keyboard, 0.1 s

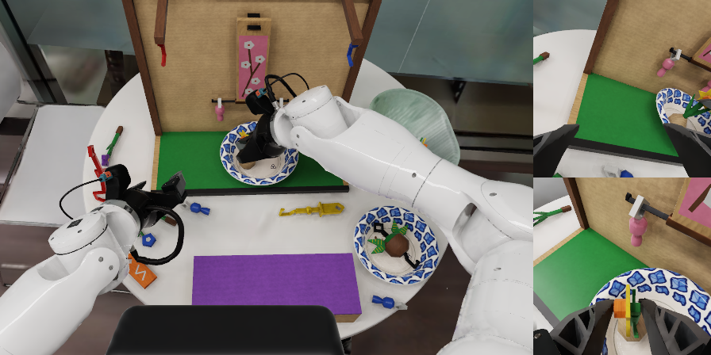R 0 730 559, -48 71 51, 72 -1 69, 19. L -159 724 449, 16 47 87, 91 -42 6, 70. Camera 847, 5 84 54, 100 -6 0

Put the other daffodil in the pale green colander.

R> r7 s1 x19
